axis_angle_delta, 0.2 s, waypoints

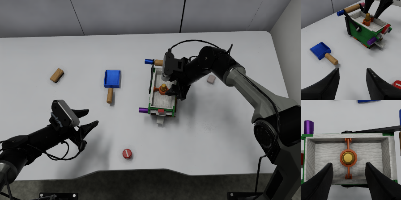R 380 -61 121, 6 51 -86, 99 -13 -2, 48. L 256 192 150, 55 -64 -53, -76 -65 1, 43. Camera 9 2 853, 40 0 -92, -1 -100 -1

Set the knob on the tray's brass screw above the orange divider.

right position: 0.1 0.0 0.2; rotation: -0.69 0.67 0.30 0.3; gripper: 4.9
left position: 0.0 0.0 0.0; rotation: 0.01 -0.93 0.36 0.1; gripper: 4.3
